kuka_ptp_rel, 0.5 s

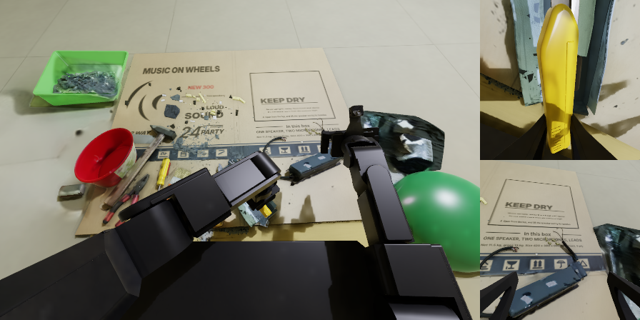R joints -6 9 0 -85 1 -1 34, 608 -282 238, 83 -12 -54, -4 -99 17, 99. L joints 30 4 -61 58 109 78 -10, 444 -35 90, -6 -5 -100, 59 -81 1, 23. Torso joints 327. Base. Camera 218 25 757, 50 0 -86, 0 -100 -1

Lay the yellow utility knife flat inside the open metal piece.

L: PTP_REL {A1 0.00, A2 0.54, A3 -0.38, A4 -4.59, A5 -0.63, A6 -4.93, A7 -0.73}
L: GRIP(13.1)
